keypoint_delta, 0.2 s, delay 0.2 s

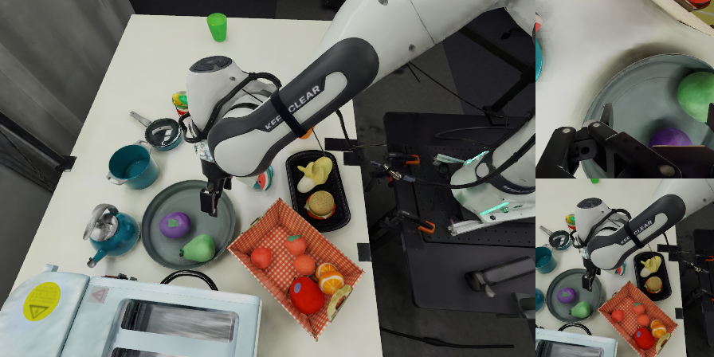R -116 634 258, -7 95 -30, -26 -31 -92, 88. Camera 746, 0 89 45, 100 0 0

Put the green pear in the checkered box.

R462510465486504486528486476
